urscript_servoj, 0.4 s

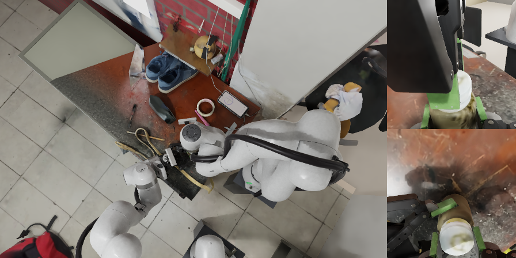R joints 27 -14 -11 -165 -5 152 63, 333 -128 95, 0 1 -100, -66 -75 -1, 39. L joints 35 57 -51 -129 -40 131 146, 333 -128 46, -48 -84 -24, -87 49 1, 48. Camera 215 40 1373, 13 -19 -97, -82 -58 1
servoj([0.4640, -0.2437, -0.1989, -2.8841, -0.0892, 2.6464, 1.0993]) # right
rq_move(141) # right
servoj([0.6083, 0.9949, -0.8862, -2.2517, -0.6920, 2.2873, 2.5488]) # left
rq_move(115) # left

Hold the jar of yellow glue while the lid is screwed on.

servoj([0.3987, -0.2319, -0.1195, -2.8833, -0.0599, 2.6549, 1.5349]) # right
rq_move(255) # right
rq_move(233) # left
